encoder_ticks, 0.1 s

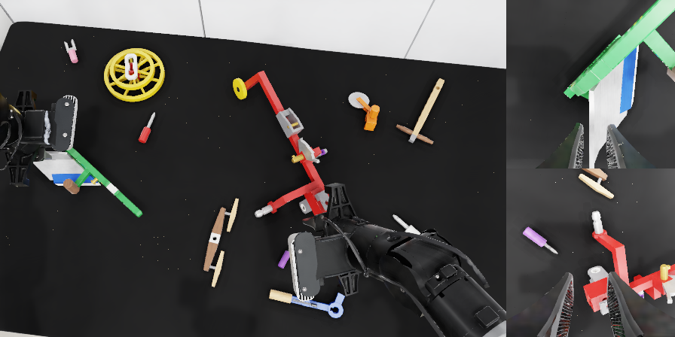R joints 35 81 -56 9 38 -79, 272 -79 138, 35 41 -84, 86 22 46, 23. L joints 8 101 -80 -1 62 93, 380 361 90, 15 1 -99, -98 -11 -15, 15. Camera 103 -8 800, 36 3 -93, 9 -100 0
2447,2965,1411,2152,2479,1151,23,2135,3201,1134,2042,2758,3104,15

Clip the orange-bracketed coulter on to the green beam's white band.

2447,2965,1411,2152,2479,1151,23,2135,3203,1126,2044,2766,3106,14
